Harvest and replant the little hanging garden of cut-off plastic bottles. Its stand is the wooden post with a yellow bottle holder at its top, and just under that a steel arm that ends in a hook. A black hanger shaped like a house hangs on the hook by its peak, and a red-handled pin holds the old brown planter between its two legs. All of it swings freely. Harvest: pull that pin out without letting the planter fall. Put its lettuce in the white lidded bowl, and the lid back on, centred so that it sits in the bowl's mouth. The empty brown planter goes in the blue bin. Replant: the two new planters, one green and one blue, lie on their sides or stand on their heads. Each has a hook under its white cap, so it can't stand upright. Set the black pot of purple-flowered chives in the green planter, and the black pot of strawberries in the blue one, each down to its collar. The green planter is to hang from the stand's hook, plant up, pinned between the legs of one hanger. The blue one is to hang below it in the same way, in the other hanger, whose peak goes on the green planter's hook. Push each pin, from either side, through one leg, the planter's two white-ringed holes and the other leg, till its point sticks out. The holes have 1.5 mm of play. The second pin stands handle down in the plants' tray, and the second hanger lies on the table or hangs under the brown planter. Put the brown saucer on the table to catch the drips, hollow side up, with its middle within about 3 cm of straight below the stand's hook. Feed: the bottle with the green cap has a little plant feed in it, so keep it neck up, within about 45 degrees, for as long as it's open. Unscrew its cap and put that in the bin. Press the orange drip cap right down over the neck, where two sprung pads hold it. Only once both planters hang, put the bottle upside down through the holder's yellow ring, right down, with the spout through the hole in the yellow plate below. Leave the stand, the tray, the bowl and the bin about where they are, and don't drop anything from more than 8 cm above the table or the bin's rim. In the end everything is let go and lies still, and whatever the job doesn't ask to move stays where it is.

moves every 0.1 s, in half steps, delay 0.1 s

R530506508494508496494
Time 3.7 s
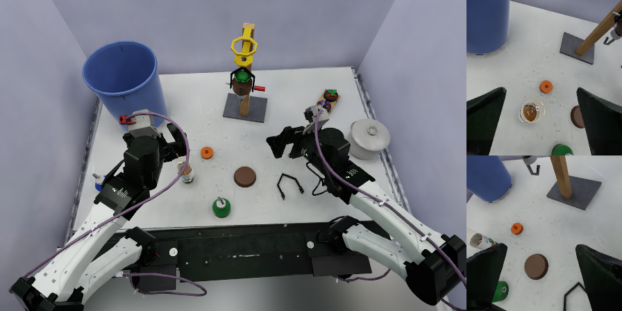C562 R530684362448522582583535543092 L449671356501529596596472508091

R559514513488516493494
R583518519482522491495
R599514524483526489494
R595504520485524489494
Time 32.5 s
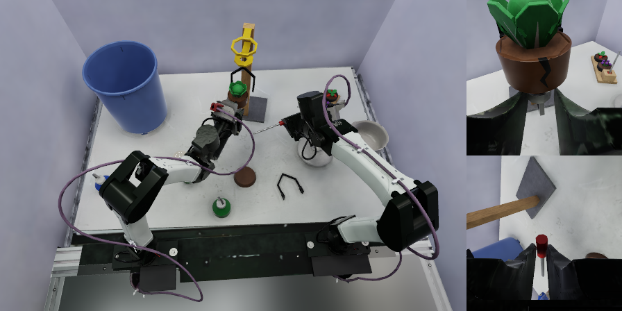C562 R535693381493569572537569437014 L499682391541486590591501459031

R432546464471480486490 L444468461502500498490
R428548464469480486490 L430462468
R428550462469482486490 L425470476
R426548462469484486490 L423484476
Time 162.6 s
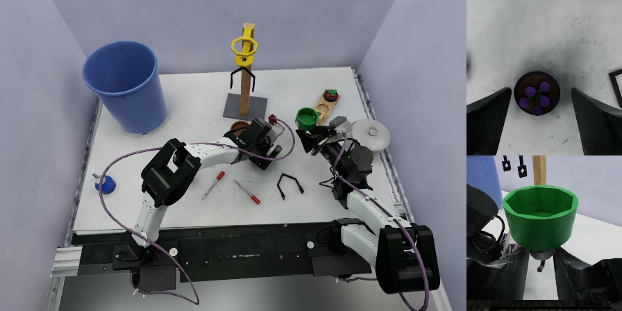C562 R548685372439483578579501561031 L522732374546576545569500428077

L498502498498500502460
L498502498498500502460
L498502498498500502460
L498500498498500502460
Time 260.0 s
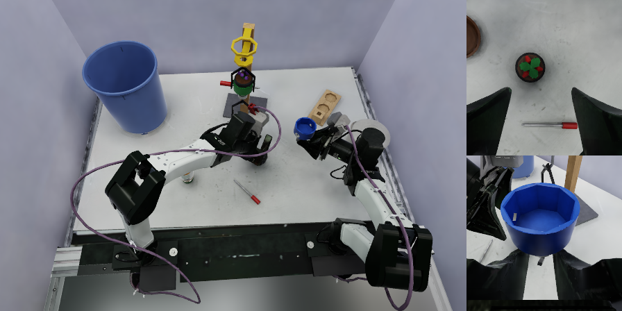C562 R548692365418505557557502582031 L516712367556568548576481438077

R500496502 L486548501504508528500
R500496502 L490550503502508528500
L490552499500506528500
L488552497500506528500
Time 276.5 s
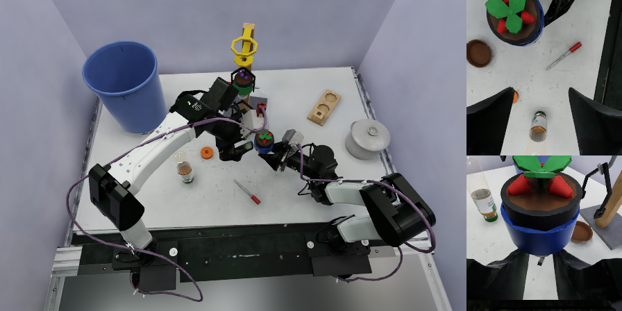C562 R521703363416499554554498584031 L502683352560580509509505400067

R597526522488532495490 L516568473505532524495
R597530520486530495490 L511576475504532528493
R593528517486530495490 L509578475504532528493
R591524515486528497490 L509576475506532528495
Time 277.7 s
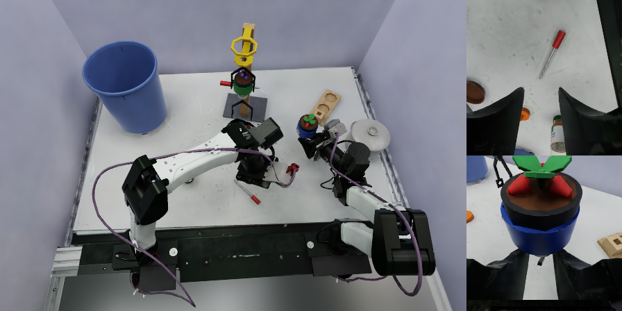C562 R553701374441502581581500559031 L513706338532595497460511409042

R506518496494502498490 L504578472508538535500
R506518496494502498490 L501564478508532531500
R504516496 L497542490507522520500
R504512496 L498530492505520516500
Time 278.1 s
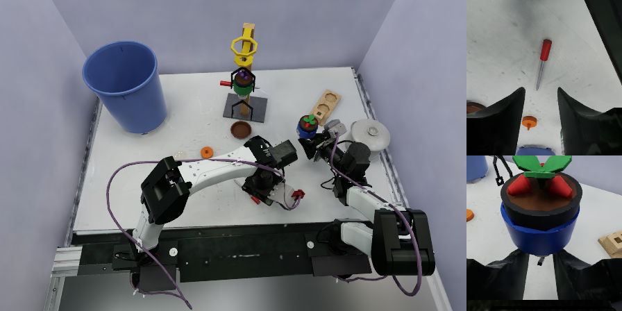C562 R553703374441504581581501559031 L516719332515599496442506419040

R502508498 L500524494505518514500
R500506498 L502528492503518514500
R500506498 L503530488503518514500
R500504498 L501528488503516514500
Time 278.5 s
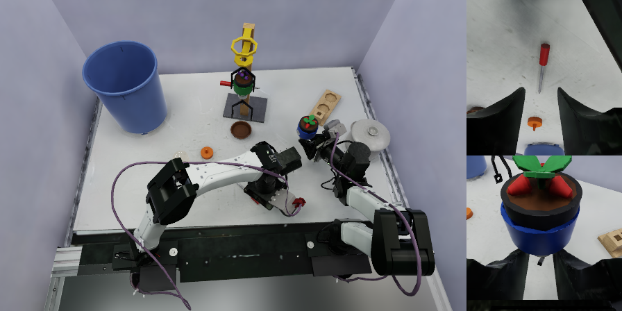C562 R554703373441504581581501559031 L517721332512599497437505422040

L501522490503514514500
L500522492503514512500
L498522494501514512500
L494518496501510510500
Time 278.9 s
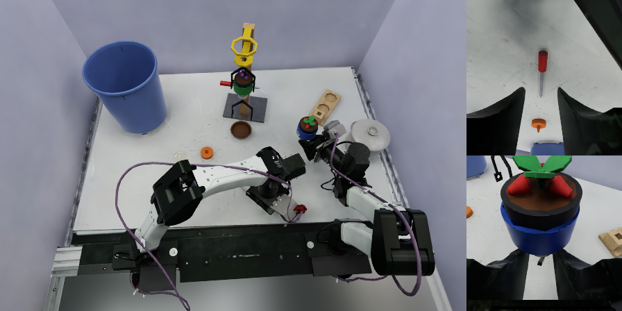C562 R554704373441505581581501559031 L518723330508600498433504426040

L494514498499508510500
L494512498500506508500
L494510496500506508500
L492510496500504508500
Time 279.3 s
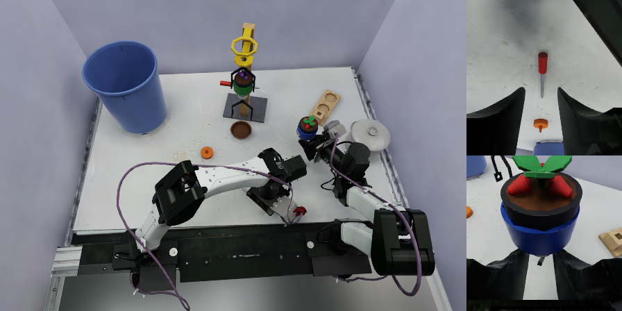C562 R554704373441505581581501559031 L518724330507600499432504427040

L492510496500504508500
L494510496500504506500
L496506498
hold
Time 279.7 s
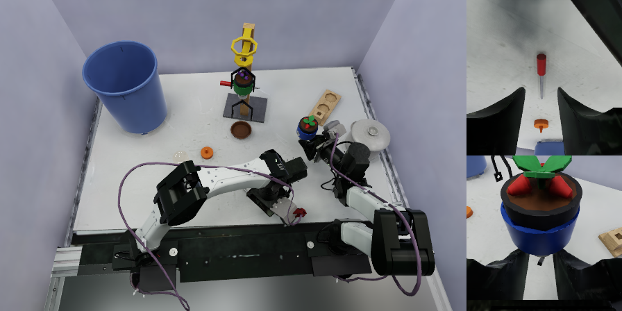C562 R554704373441505581581501559031 L518725330505600499430503428040

hold
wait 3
L500518500
L500534498
L498548498
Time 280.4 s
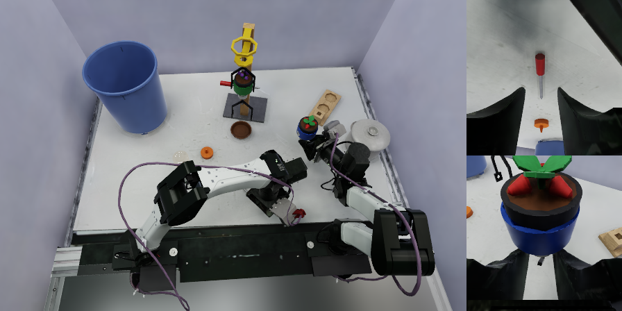C562 R554704373441505581581501559031 L518725330505600499430502429040

L494550496
L494548496
L498540498
L500536498
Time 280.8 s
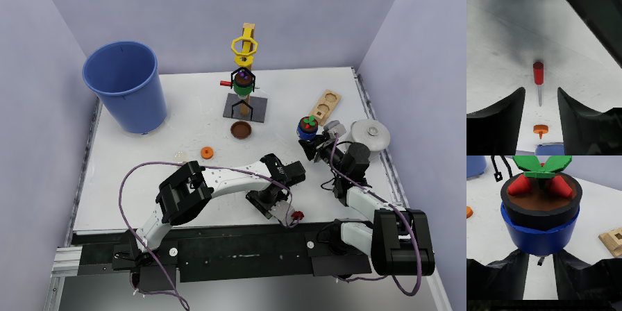C562 R554704373441505581581501559031 L518731330504600498430502429040

L498534496
L496536496
L494534496
L494534496
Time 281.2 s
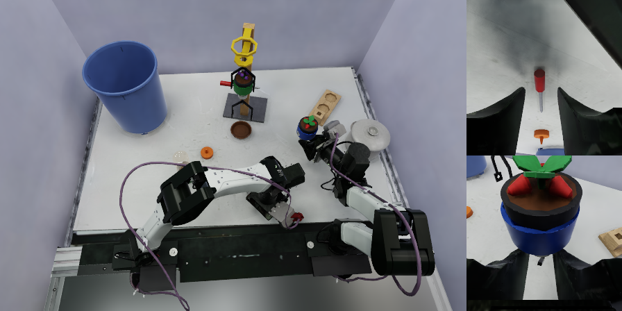C562 R554704373441505581581501559031 L518734330505600499430502429040

L494528496
L494522496
L494518498
L492516496
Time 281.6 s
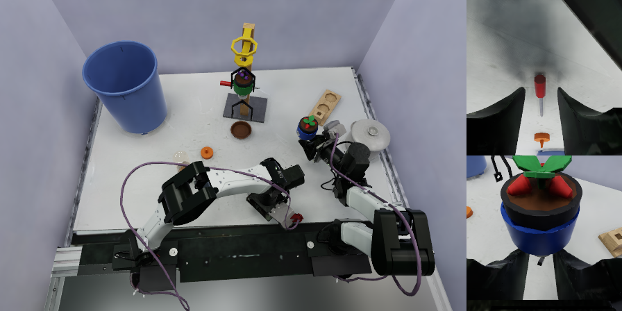C562 R554704373441505581581501559031 L518736330505600499430503429040

L492516496
L492514496
L496508498
hold
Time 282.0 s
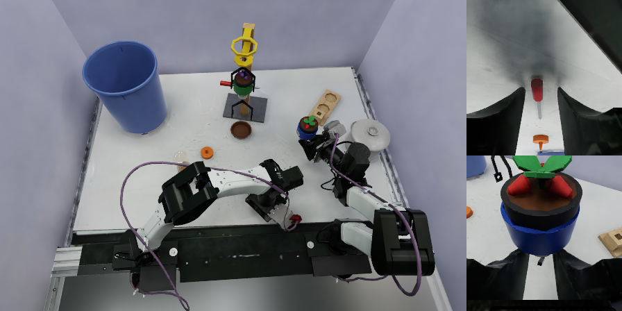C562 R554704373441505581581501559031 L518737329504600499430502429040

hold
hold
hold
hold
L498500500498500500460
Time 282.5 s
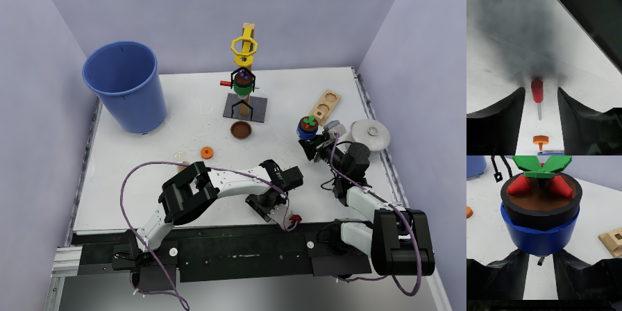C562 R554704373441505581581501559031 L518738329504600499430502429040

L498500500498500500460
L498500500498500500474
L498500500498500500488
L498500500498500500487
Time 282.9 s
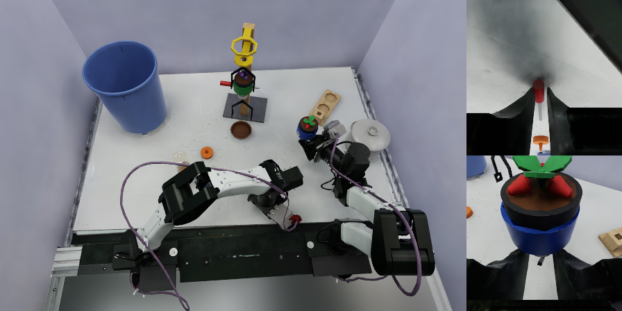C562 R554704373441505581581501559031 L518738329504600499430502429013

L498500500498500500487
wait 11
L510470501502500496490
L518442505502500492490
L520442505505500490490
L519430511507498490490
L515424513509500490490
L513422515509498490490
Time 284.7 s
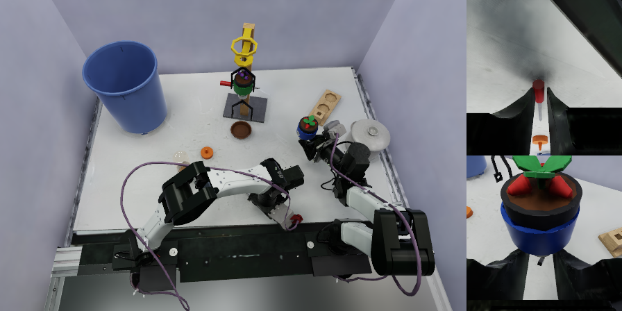C562 R554704373441505581581501559031 L518736328504600496430500429013

L515424517509496488490
L511432521509484486490
L505440524509474484490
L500444528509460482490
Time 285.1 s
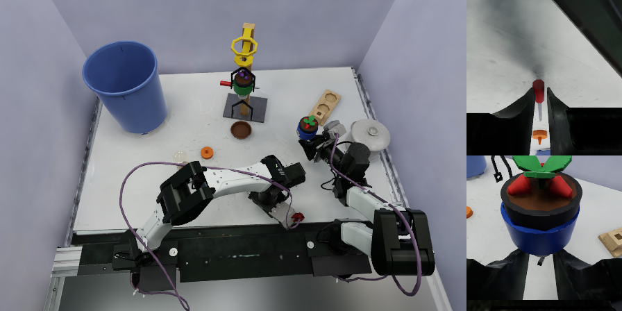C562 R554704373441505581581501559031 L518732328504600495430500428013

L494446536509448480490
L488452539509442480490
L488458541507438480490
L492460542507438480490
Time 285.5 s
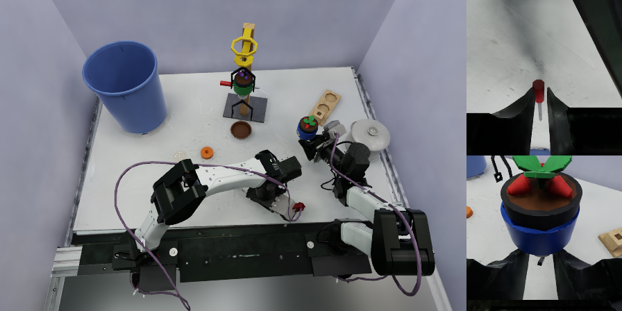C562 R554704373441505581581501559031 L515728330509600497446502416013

L494460542507438478490
L494460542507438476490
L496458542505436476490
L499454546505436474490
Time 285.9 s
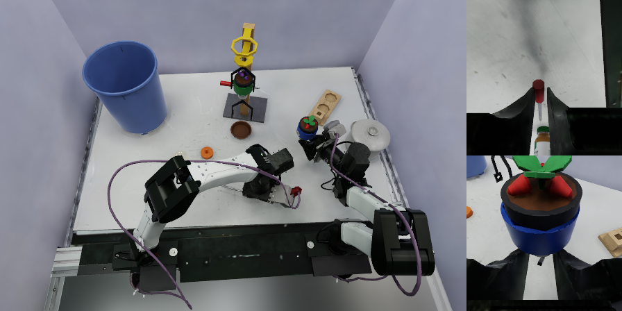C562 R554704373441505581581501559031 L511727333514599499474502404013

L503454548508436472490
L501454548508438472490
L501452548508438472490
L503450550508438472490
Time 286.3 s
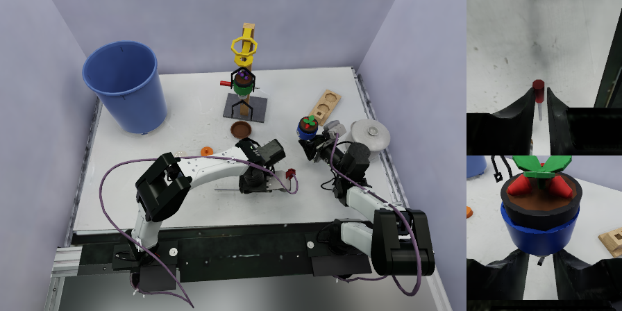C562 R554704373441505581581501559031 L509725337521598502501502400013

L503452554506438472490
L501454554506438472490
L499454556506438470490
L499454556506438470490
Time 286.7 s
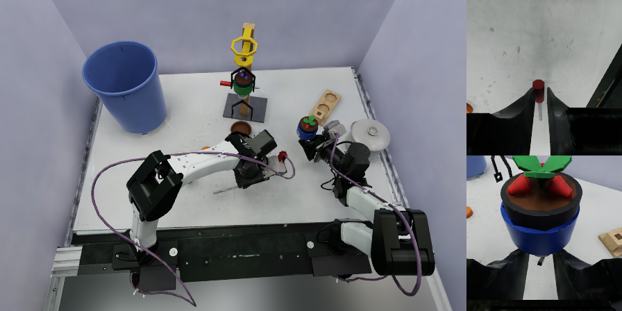C562 R554704373441505581581501559031 L507723341526596505525499403013

L501450558508438470490
L502450562508438470490
L502450564508438470490
L498452566508438470490
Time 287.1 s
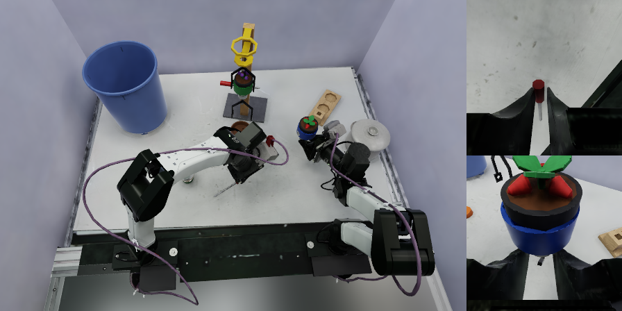C562 R554704373441505581581501559031 L504721346532594511552492415013

L496452568508438468490
L496450568508438468490
L496450570508440468490
L496448572510440469490
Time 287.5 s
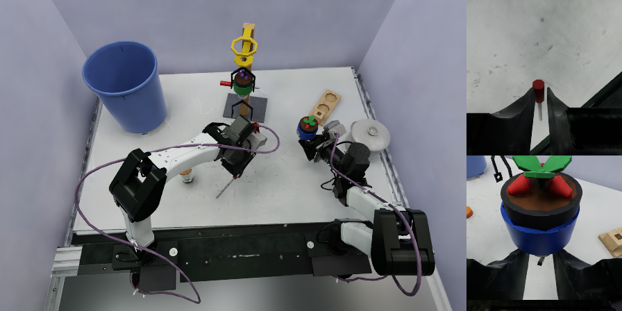C562 R554704373441505581581501559031 L501720351536592517570486430013

L494450574510440469490
L492450576510438469490
L490448578510438469490
L487448579510438467490
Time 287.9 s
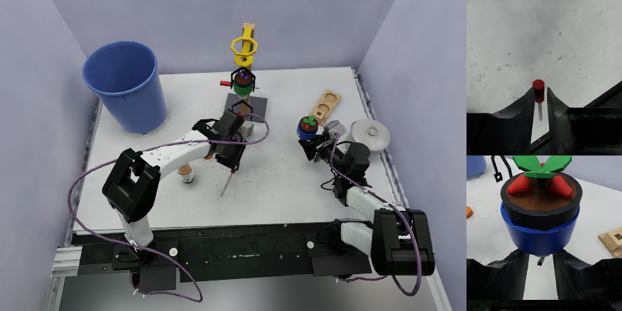C562 R554704373441505581581501559031 L498719356539589523584477451013

L485446579512440467490
L483446581512440467490
L483444583514440467490
L481444585514440467490
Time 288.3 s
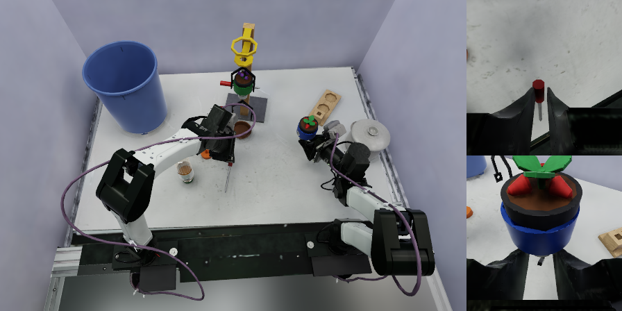C562 R554704373441505581581501559031 L494718363540586531591467475013

L479446587514440469490
L475446589514438469490
L473446589516438469490
L467446588516438469490
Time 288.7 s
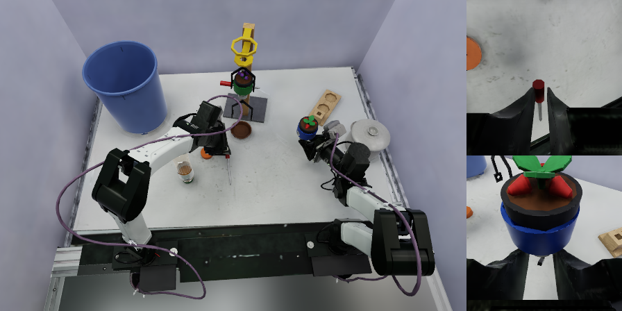C562 R554704373441505581581501559031 L490717369540583539590457500013

L463444590518438469490
L461442594520436469490
L456442596522436469490
L455442594522436469490
